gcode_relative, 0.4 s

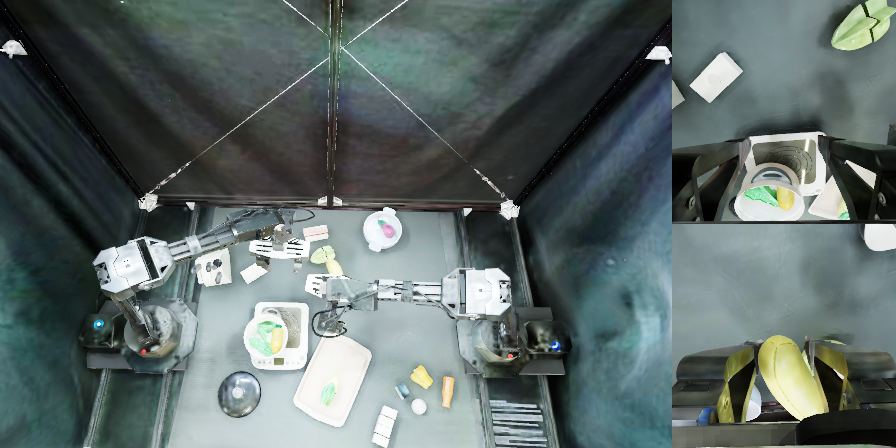R 131 -24 103, 31 -4 -95, 19 98 2, 33. L 157 127 142, -16 -1 -99, -8 -100 2, 60. Camera -218 4 1217, 43 -2 -90, 1 -100 3

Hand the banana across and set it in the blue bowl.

T1 G91 G1 X46.3 Y-35.2 Z10.2 A2.1 B2.5 C1.1 S0.0
T2 G91 G1 X-29.6 Y37.5 Z35.6 A-0.1 B-3.3 C-7.1 S59.3
